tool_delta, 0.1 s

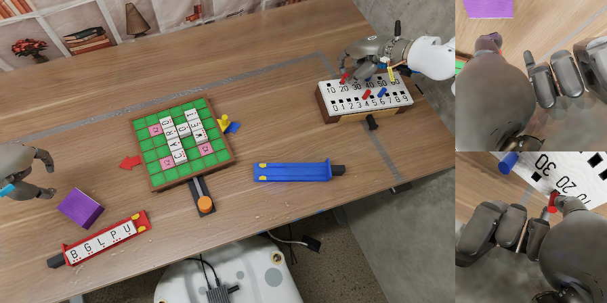R 333 697 578, 0 100 1, 16 1 -99, 11, tips -57 -153 227, -56 -172 228, -30 -138 133, -6 -138 135, 8 -150 123. L -387 633 237, 0 100 0, -33 0 94, 40, tips -67 140 221, -68 191 222, -35 150 122, -17 156 123, 5 158 114. Camera 783, 0 90 44, 100 0 0

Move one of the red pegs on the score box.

R500501505499500500497 L500500500500500500502t500501500l500500500
